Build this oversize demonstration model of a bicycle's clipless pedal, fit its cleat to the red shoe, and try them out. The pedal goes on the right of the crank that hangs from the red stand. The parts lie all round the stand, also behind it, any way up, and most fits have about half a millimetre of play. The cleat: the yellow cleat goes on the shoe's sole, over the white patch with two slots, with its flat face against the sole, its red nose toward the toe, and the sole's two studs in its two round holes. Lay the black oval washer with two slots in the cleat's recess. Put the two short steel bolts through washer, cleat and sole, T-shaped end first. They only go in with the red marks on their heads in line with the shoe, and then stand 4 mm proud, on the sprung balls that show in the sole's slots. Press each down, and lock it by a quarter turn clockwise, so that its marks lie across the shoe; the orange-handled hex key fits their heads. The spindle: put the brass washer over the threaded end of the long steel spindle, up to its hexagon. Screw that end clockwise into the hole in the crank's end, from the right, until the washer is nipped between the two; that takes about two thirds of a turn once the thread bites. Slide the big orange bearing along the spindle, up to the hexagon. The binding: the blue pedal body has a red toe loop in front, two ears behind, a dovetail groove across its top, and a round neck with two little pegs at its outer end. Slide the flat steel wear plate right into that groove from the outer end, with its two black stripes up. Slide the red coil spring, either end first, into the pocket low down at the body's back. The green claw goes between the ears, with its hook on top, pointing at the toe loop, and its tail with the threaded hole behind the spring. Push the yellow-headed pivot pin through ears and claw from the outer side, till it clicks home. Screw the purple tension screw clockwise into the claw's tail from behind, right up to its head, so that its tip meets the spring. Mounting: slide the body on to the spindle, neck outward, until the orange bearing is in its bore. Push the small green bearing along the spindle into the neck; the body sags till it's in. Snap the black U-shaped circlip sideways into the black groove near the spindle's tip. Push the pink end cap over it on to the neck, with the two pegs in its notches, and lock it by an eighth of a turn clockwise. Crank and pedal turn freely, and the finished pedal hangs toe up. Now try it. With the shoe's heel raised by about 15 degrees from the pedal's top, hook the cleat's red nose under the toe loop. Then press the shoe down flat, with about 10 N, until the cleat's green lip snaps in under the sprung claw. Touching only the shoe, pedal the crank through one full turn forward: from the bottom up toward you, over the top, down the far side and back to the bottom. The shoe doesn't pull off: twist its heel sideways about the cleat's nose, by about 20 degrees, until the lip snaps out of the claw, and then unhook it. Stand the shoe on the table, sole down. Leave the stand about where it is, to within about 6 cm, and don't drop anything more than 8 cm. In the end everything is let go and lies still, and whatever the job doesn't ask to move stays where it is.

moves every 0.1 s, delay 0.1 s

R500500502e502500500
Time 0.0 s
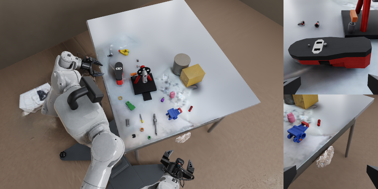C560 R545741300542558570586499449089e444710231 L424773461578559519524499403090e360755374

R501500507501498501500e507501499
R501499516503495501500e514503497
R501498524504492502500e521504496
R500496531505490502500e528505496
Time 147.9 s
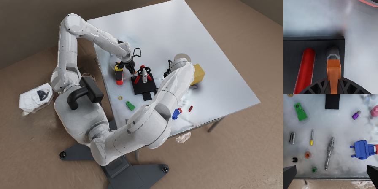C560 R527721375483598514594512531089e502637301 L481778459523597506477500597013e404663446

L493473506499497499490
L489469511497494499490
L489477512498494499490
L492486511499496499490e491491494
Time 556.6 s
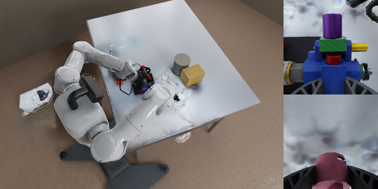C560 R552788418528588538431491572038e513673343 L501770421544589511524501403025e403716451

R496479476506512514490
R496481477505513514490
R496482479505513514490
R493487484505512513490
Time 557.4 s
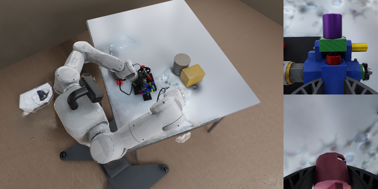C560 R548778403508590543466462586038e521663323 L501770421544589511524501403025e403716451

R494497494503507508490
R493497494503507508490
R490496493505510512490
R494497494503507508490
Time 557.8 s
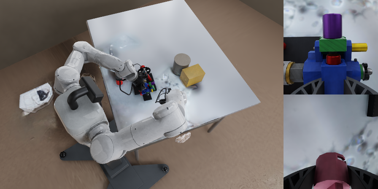C560 R544777400501588547483454587038e523664317 L501770421544589511524501403025e403716451

R493497495503508508490
R489497494504511512490
R488498493505512513490
R487499494505512513490
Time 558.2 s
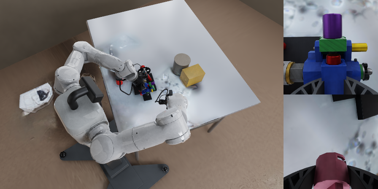C560 R541776398495585552503448585038e525665311 L501770421544589511524501403025e403716451

R486499494505512514490
R487499494505512514490
R486500495505513514490
R485500495505513514490
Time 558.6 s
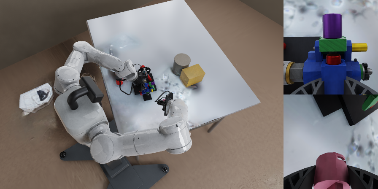C560 R536776395488580559529445579038e527668303 L501770421544589511524501403025e403716451

R485500496505512514490
R485500497505512514490
R491500498503507508490
R490501498503507508490
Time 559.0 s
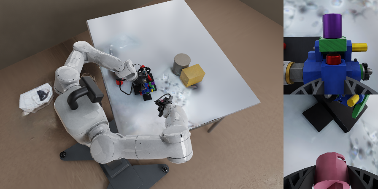C560 R531776394485573567550448569038e529671297 L501770421544589511524501403025e403716451

R488500499504511511490
R490501498502507508490
R490500500503506508490
R487499502504509511490
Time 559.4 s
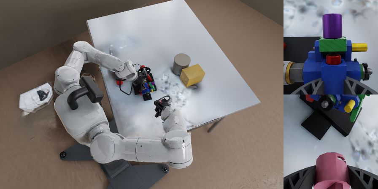C560 R527776393484568572564452560038e530674293 L501770421544589511524501403025e403716451

R487500500503507509490
R488499503502506507490
R488499505503507508490
R486500506503507509490
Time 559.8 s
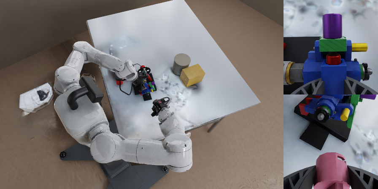C560 R522776394484562576576459550038e530677290 L501770421544589511524501403025e403716451

R490500504502505506490
R490499504502504505490
R490499505502505506490
R490500505501505506490
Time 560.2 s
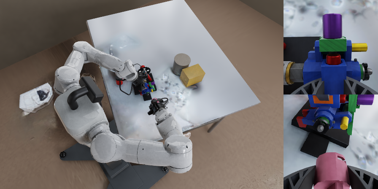C560 R518776396485558580583464542038e531680290 L501770421544589511524501403025e403716451

R491499504501504505490
R491499504502503504490
R493499503502503504490
R494499503501503504490
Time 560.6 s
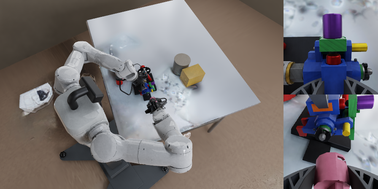C560 R515776398486556582588469536038e531682290 L501770421544589511524501403025e403716451

R494499503501503503490
R493499503501502503490
R493500502501502503490
R495499502501502503490
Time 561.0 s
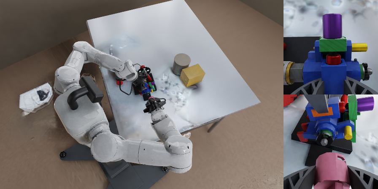C560 R513776399487554583591473532038e532684291 L501770421544589511524501403025e403716451

R494499502501502503490
R495499503501502502490
R495499502501501502490
R496499502500501502490
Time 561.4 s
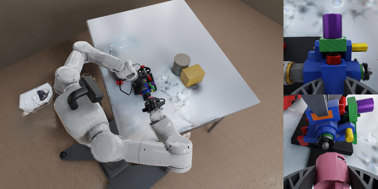C560 R512776400487552584592475529038e532685291 L501770421544589511524501403025e403716451

R496499502500502503490
R495500502
R495500501501501502490
R495499502
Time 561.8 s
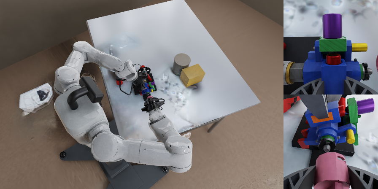C560 R511776400488552585594478527038e532686291 L501770421544589511524501403025e403716451

R495499502501501502490
R496499502501502502490
R495500502501502502490
R495499502
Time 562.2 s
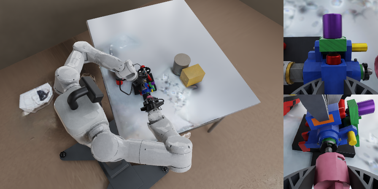C560 R510776401489550586595479524038e532686291 L501770421544589511524501403025e403716451

R496499501
R498499501
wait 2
R499499502
R498499503500500501490
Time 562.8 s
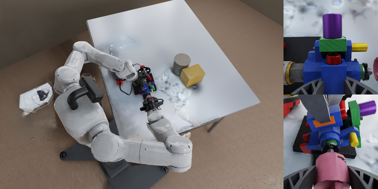C560 R509775401489550586595480524038e532687292 L501770421544589511524501403025e403716451

R498500503
R499500503
R499500504
R499500504
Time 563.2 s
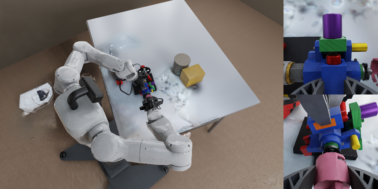C560 R508775403488550586595481524038e533687293 L501770421544589511524501403025e403716451

R499500503499500501490
R500500503
R499500504
R499500504
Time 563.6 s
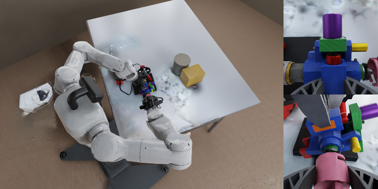C560 R508775404488550586595482524038e533687294 L501770421544589511524501403025e403716451

R499500503
R500500503
R499500503
R499500503
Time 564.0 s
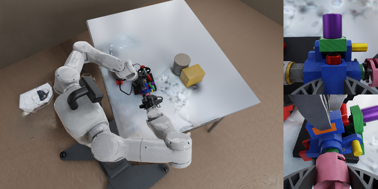C560 R508775405488550586595482524038e533687295 L501770421544589511524501403025e403716451

R499500504
R500501504
R500500503
R500500503500501501490
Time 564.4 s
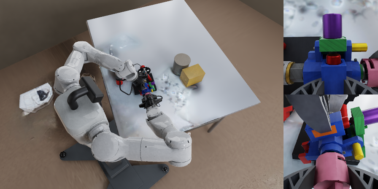C560 R507775407488550586595482524038e533687297 L501770421544589511524501403025e403716451

R499500503
R499500503
R499500503
R500500503
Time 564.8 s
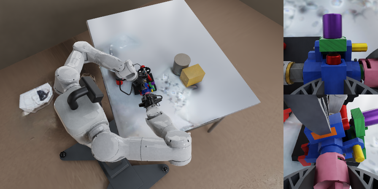C560 R507775408488550586596483523038e533688298 L501770421544589511524501403025e403716451

R500500503
R500500503
R499500503
R499500503
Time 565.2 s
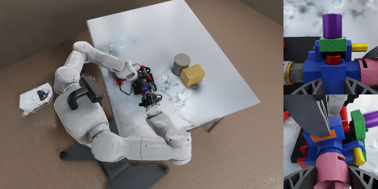C560 R507775409488550586596483523038e533688299 L501770421544589511524501403025e403716451

R499500503
R499500503
R499500503
R499500503
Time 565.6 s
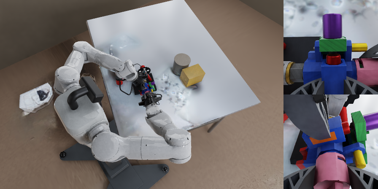C560 R506775410488550586596483523038e533688300 L501770421544589511524501403025e403716451

R499500503
R499500503
R499500502
hold
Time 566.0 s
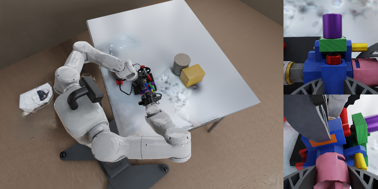C560 R506775411488550586596483523038e533688301 L501770421544589511524501403025e403716451

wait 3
R500500500498500506490
R500500499496500513490
R500500500496500517490
R500500500496500518490
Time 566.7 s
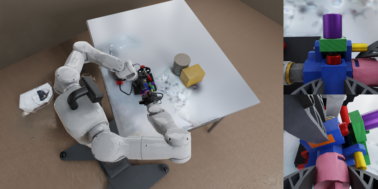C560 R506775411482551584597496523038e533689300 L501770421544589511524501403025e403716451

R501500500496500518490
R501500500496500517490
R501500500496500517490
R500500500496500518490
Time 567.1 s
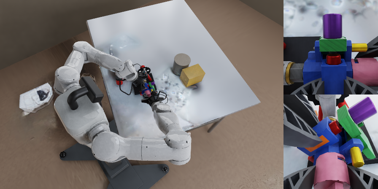C560 R506775411468550581594524523038e533691299 L501770421544589511524501403025e403716451

R500500500496500516490
R500500500496500514490
R500500500497500511490
R500500500498500509490
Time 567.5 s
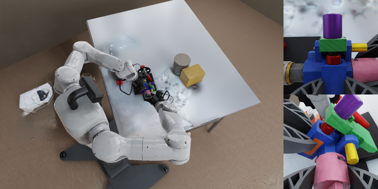C560 R506775411457546578587546521038e534694300 L501770421544589511524501403025e403716451

R500500500498500509490
R500500500498500509490
R500500500498500508490
R500500500498500507490
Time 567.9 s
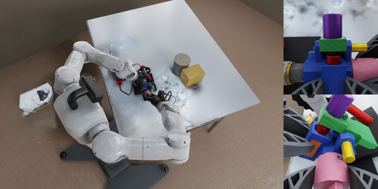C560 R505775411451542577580557519038e534697301 L501770421544589511524501403025e403716451

R500500500498500507490
R500500500500500500490
R500500500500500500490
R500499499
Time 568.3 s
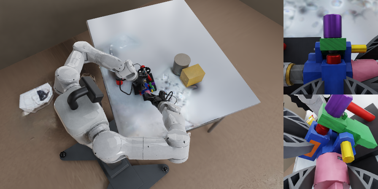C560 R505775411449541576576562518038e534698302 L501769421544589511524501403025e403716451

hold
hold
hold
R500499499500500500514
R500500499500500500514
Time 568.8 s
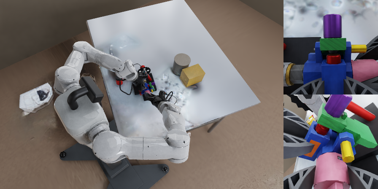C560 R505775411449541576576563518038e534698302 L501769421544589511524501403025e403716451

R500500500500500500512
hold
hold
hold
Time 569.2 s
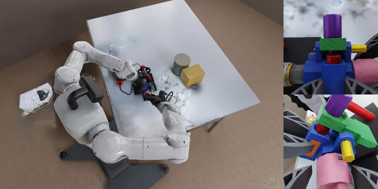C560 R505775410449540576576563518050e534698301 L501769421544589511524501403025e403716451

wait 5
R503498496
R505496492
R505496492
R504497493
R504497493
